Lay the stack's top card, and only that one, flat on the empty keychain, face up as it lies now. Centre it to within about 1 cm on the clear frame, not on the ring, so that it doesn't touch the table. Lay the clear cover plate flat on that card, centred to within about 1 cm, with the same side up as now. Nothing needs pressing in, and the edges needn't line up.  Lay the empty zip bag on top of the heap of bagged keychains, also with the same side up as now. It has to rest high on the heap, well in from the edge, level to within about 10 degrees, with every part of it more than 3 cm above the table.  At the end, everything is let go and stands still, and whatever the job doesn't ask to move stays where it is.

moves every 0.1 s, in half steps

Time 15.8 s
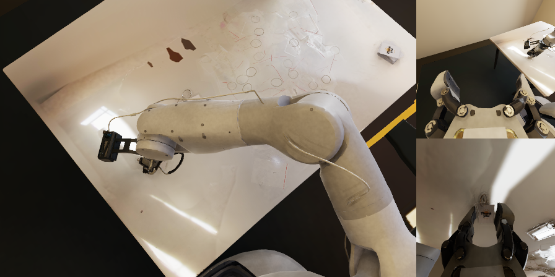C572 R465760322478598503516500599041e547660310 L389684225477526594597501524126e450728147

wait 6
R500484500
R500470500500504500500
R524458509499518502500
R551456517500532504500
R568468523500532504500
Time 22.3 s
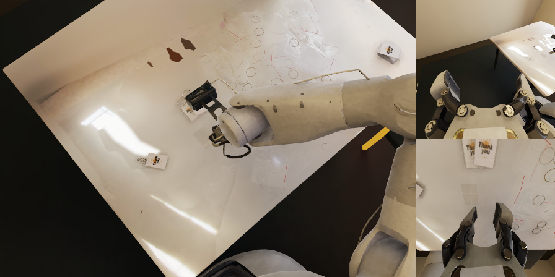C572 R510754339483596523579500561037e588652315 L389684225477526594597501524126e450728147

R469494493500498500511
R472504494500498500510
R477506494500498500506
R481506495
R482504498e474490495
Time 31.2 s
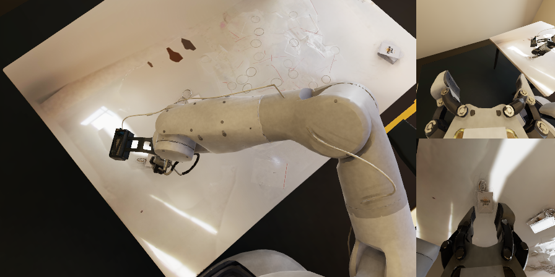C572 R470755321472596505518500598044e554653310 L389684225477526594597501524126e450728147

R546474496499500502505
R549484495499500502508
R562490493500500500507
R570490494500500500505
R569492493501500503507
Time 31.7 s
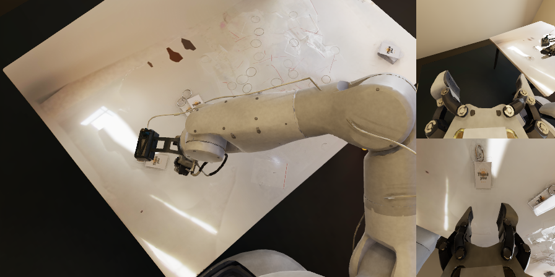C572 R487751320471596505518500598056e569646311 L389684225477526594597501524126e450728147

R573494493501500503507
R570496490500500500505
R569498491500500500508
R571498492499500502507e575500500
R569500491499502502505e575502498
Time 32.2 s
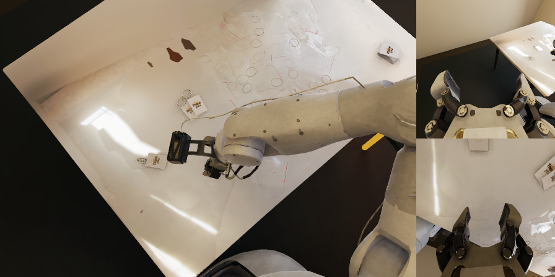C572 R504751318471596506518500598067e586644311 L389684225477526594597501524126e450728147

R568500489499502502507
R571500488499500502507
R567500491499500502505
R568502489
R570502490
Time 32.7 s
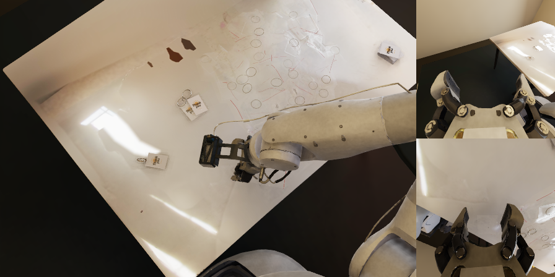C572 R522752316471595506518500598074e603645307 L389684225477526594597501524126e450728147

R566502488
R561502491
R555502490
R546502491e556518476
R535502492e546516479
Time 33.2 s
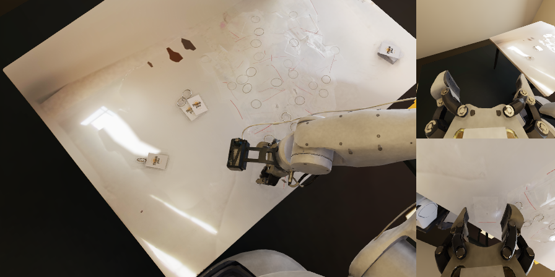C572 R536753314471595506519500598074e617647301 L389684225477526594597501524126e450728147

R526502493
R517500495
R512500496
R512500496
R513500494
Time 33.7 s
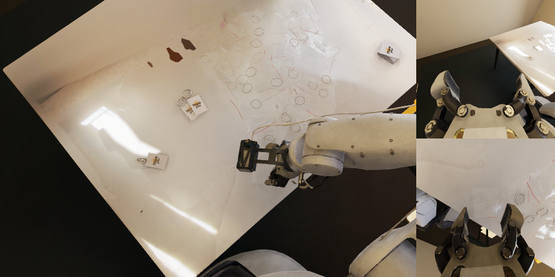C572 R541753314471596506519500598074e622647298 L389684225477526594597501524126e450728147

R512500496
R512500496
R510500495
R504500495
hold
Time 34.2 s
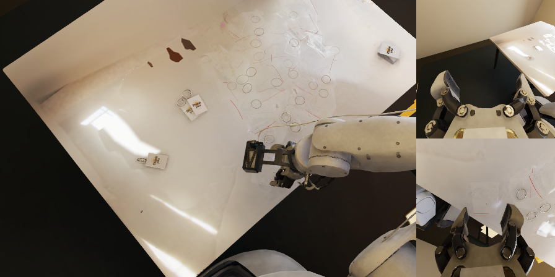C572 R544754313471596506519500598074e624647296 L389684225477526594597501524126e450728147

hold
R496498499
R496498499
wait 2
R490514498
R483532500499502502500
R487540500
R494538500
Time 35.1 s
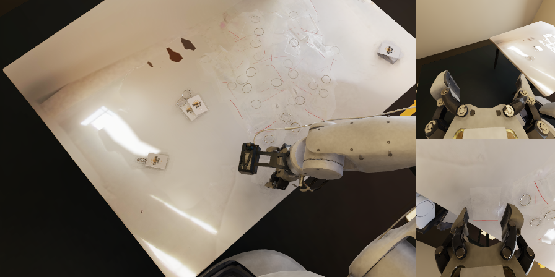C572 R541759313470595506519500598074e622650300 L389684225477526594597501524126e450728147

R498526499
R500516500
R500506500500500500494
R499502502502500501494
R499500502502500501488
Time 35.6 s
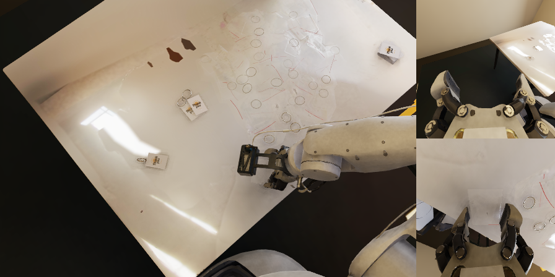C572 R541762313470595506519500598068e621652302 L389684225477526594597501524126e450728147

R501500498500500500488
R501500498500500500488
R500500500500500500488
R500500500500500500488
R500500500500500500488
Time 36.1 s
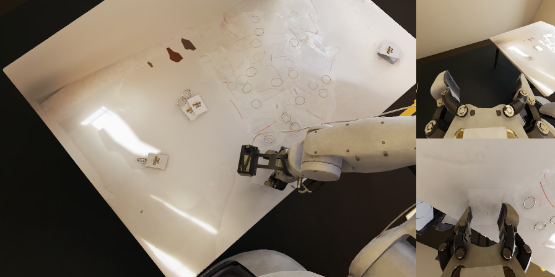C572 R541762313470595506519500598058e621652302 L389684225477526594597501524126e450728147

R500500500500500500494
R500500500500500500494
R500492500500500500494
R500484500500500500504
R500470500
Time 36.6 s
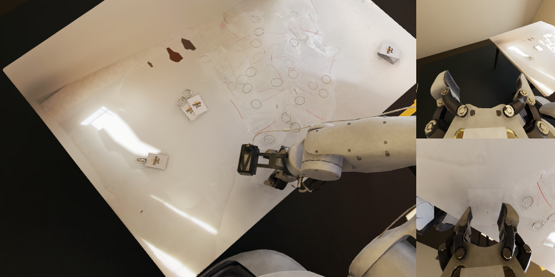C572 R541760313469595506519500598058e622651301 L389684225477526594597501524126e450728147

R500460500
R499472502
R500490500
hold
hold
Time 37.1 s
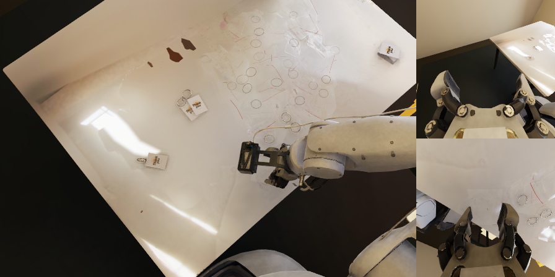C572 R541755313469595506519500598058e623649299 L389684225477526594597501524126e450728147

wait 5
R503494516
R502490530500502500500
R503482556
R502478569500504500500
R501480560
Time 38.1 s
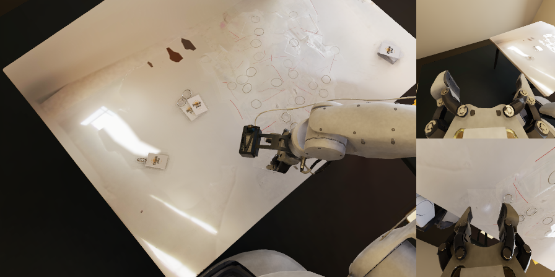C572 R542753321470595505520501598058e623649298 L389684225477526594597501524126e450728147

R501484560
R504484565
R504482576502504501500
R502484575
R502486575
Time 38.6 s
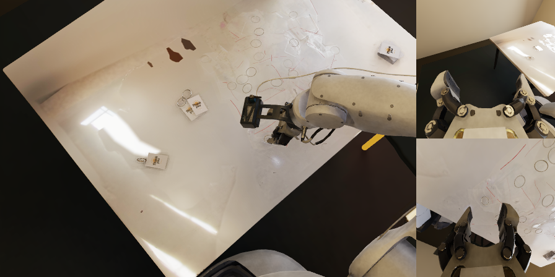C572 R542748339470595506522501598058e620649301 L389684225477526594597501524126e450728147

R505486574501504498500e489514517
R505486574e487514519
R501488573
R503490573501504503500
R505490574
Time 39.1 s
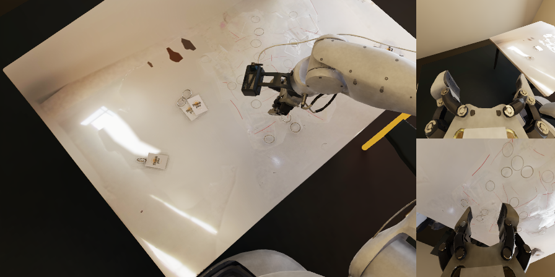C572 R543745356470595507524500597058e615651305 L389684225477526594597501524126e450728147

R504492576
R505492574
R505494574501504498500
R504496576
R505498574
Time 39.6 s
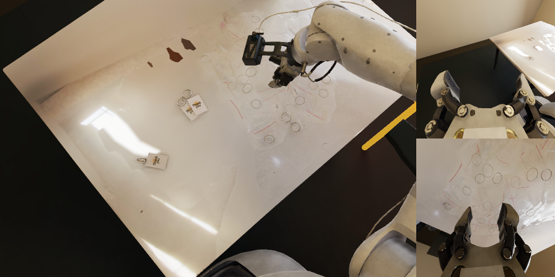C572 R544743374471595507525500597058e606653311 L389684225477526594597501524126e450728147

R506502575500504500500
R505504574
R505506568
R504504546
R504510536e484528515
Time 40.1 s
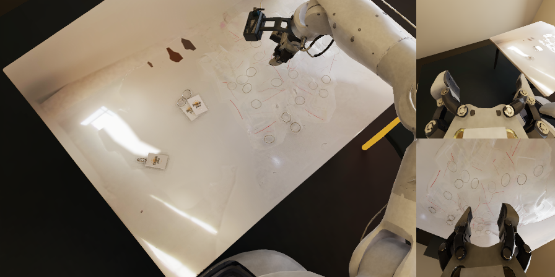C572 R545743388471595508527500596058e597658317 L389684225477526594597501524126e450728147

R502516530500502500500e486530514
R501518526
R505514521
R499510519
R500506513
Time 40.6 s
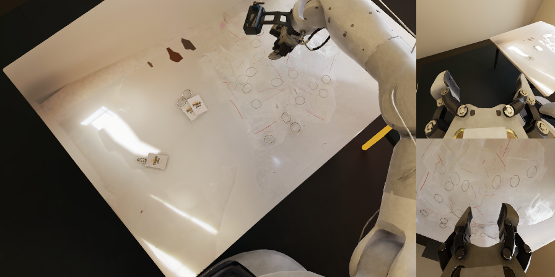C572 R546747394471595508528500596058e592664319 L389684225477526594597501524126e450728147

R500510504
R499512502502502501500
R500516500
R501518498
R504512500e509516503
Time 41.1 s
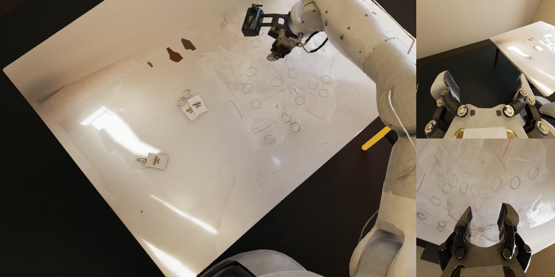C572 R545749394471595509528499596058e592665320 L389684225477526594597501524126e450728147

R504508500e510514502
hold
hold
hold
R504502501
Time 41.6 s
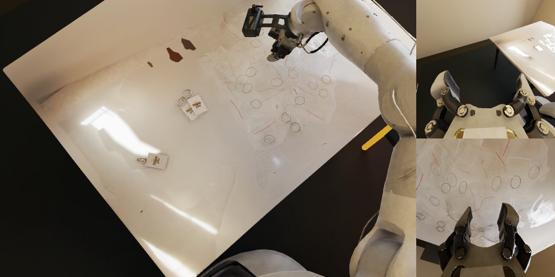C572 R545750394471595509528500596058e593666320 L389684225477526594597501524126e450728147

hold
hold
hold
hold
R500500500500500500518
R500500500500500500518
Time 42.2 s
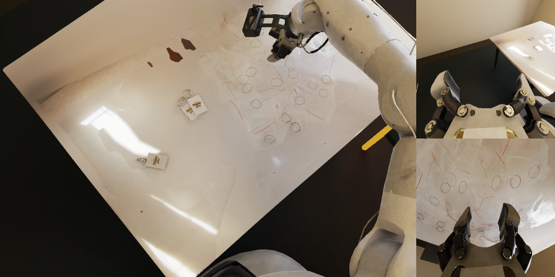C572 R545750395471595509528500596067e593666320 L389684225477526594597501524126e450728147

R500500500500500500513
hold
hold
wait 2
R500486500
R500472500
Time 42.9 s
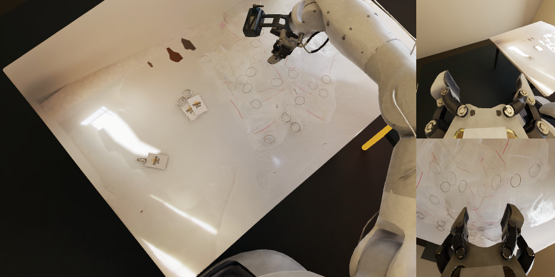C572 R546749394471595509529500596075e594665319 L389684225477526594597501524126e450728147

R500442494
R501422485
R502412477
R505414470
R501448479e531484486
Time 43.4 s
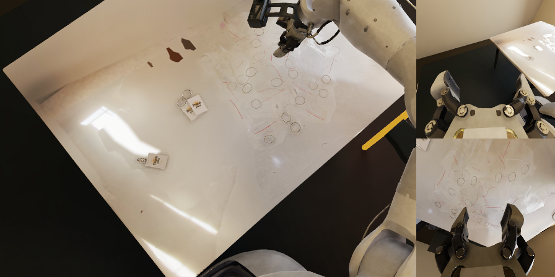C572 R547731390471595509529500596075e600658316 L389684225477526594597501524126e450728147

R498478493e515502495
hold
hold
hold
hold
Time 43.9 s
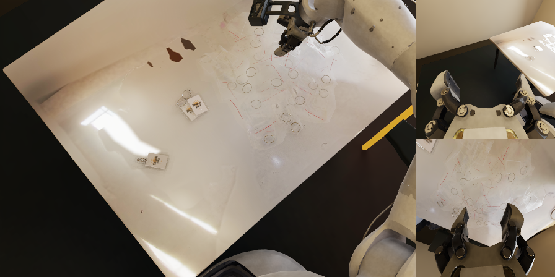C572 R547730389471595509528500596075e602658315 L389684225477526594597501524126e450728147

hold
hold
hold
hold
hold
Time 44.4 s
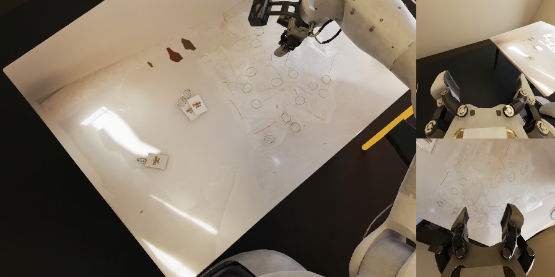C572 R547730389471595509528500596075e602658315 L389684225477526594597501524126e450728147

hold
hold
hold
hold
hold
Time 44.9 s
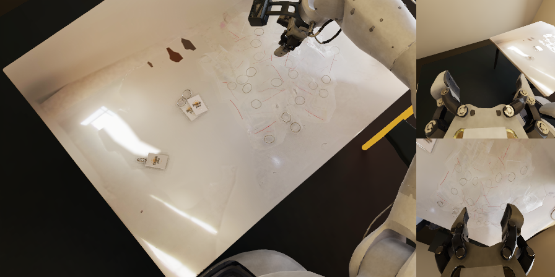C572 R547730389471595509528500596075e602658315 L389684225477526594597501524126e450728147

done
